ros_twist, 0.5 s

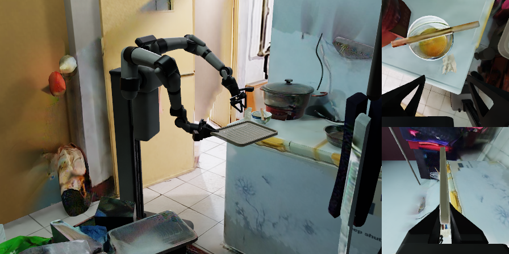R 410 -71 72, 99 13 -10, -10 -1 -99, 14. L 458 317 93, 48 -2 -88, -4 -100 0, 90. Camera 870 -1716 726, -32 88 -34, 94 34 0

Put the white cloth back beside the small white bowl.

right_twist: {linear: {x: -0.001, y: 0.000, z: 0.000}, angular: {x: 0.00, y: 0.00, z: 0.00}}
right_gripper: {position: 0.000}
left_twist: {linear: {x: -0.006, y: -0.009, z: -0.054}, angular: {x: -0.04, y: -0.76, z: -0.04}}
left_gripper: {position: 0.081}
